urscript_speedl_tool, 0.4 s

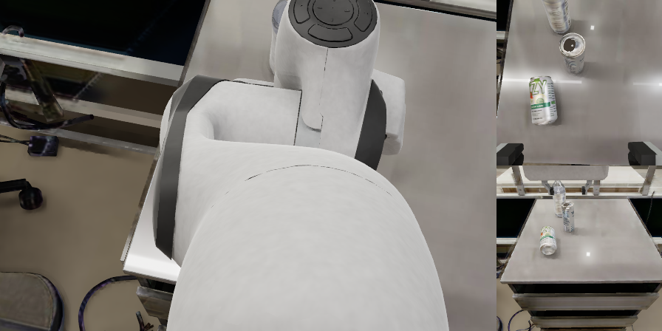R 73 657 374, 3 99 16, 98 0 -18, 78. Camera 907, 0 89 46, 100 0 0

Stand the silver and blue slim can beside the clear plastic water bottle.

speedl(in_tool([0.095, -0.010, 0.065, 0.00, 0.10, 0.00]), a=5)
rq_move(0)
